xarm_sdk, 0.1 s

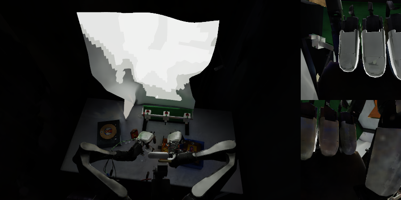R 323 -147 121, 2 13 -99, -100 9 -1, 21, tips 44 96 68, 47 49 74, 26 76 7, 41 75 -7, 54 72 -21. L 356 8 58, -20 -84 -50, 97 -23 1, 33, tips 46 -99 68, 45 -41 71, 25 -71 7, 30 -78 -17, 50 -69 -22. Camera -93 22 1288, 56 0 -83, -2 -100 -2
right.set_servo_cartesian([322.5, -146.8, 121.3, -179.7, 7.8, -95.1])
right.set_gripper_position(183)
right.move_thumb(44.0, 95.8, 68.2)
right.move_index(46.5, 48.9, 74.1)
right.move_middle(26.1, 75.7, 6.5)
right.move_ring(40.7, 74.5, -7.5)
right.move_little(54.3, 72.2, -21.3)
left.set_servo_cartesian([355.7, 8.0, 57.8, 179.2, 59.7, 75.8])
left.set_gripper_position(297)
left.move_thumb(45.8, -99.0, 67.5)
left.move_index(44.5, -40.6, 71.0)
left.move_middle(25.4, -71.1, 6.6)
left.move_ring(30.1, -77.9, -17.5)
left.move_little(50.5, -69.0, -21.5)

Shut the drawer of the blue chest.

right.set_servo_cartesian([322.6, -146.9, 121.1, -179.7, 7.8, -95.1])
right.set_gripper_position(242)
right.move_thumb(44.0, 95.1, 67.9)
right.move_index(46.5, 49.0, 74.1)
left.set_servo_cartesian([356.7, 5.4, 55.4, 179.7, 60.0, 77.6])
left.set_gripper_position(332)
left.move_thumb(46.3, -98.4, 67.2)
left.move_index(44.5, -40.7, 70.9)
left.move_ring(30.0, -77.8, -17.6)
